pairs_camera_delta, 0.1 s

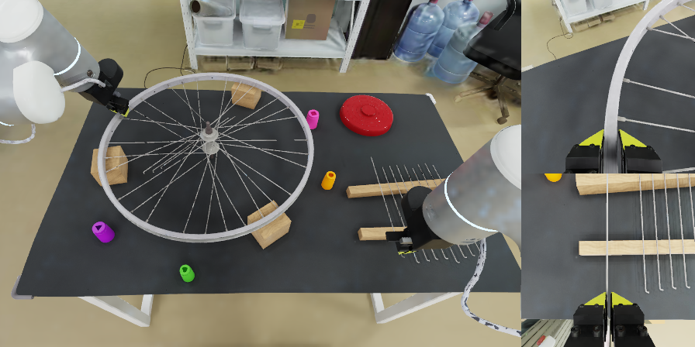R 310 166 656, -3 50 87, 100 -1 4, 4. L -404 -181 877, 9 27 96, 93 33 -18, 14. Camera 722, 4 -56 -83

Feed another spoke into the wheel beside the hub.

R: position x=-53 y=-22 z=-41 rotation rx=+1.1 ry=-0.8 rz=-1.2 grip=-4 | L: position x=+0 y=+0 z=+0 rotation rx=+0.0 ry=+0.0 rz=-0.1 grip=-14
